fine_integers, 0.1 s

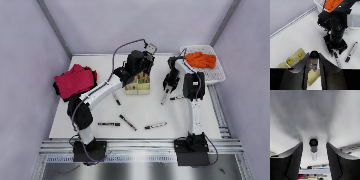R 398 -214 15, -16 7 -98, -43 -90 1, 46. L 404 -66 309, 73 -62 -30, -65 -76 -2, 18. Camera -160 16 970, 51 1 -86, 0 -100 -2
39784,-21381,1452,-30236,6835,2699,4584,40350,-6582,30907,21112,-8074,15572,1787

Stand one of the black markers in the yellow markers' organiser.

39784,-21381,1452,-30236,6835,2699,4672,40380,-6585,30335,21195,-8183,15464,0
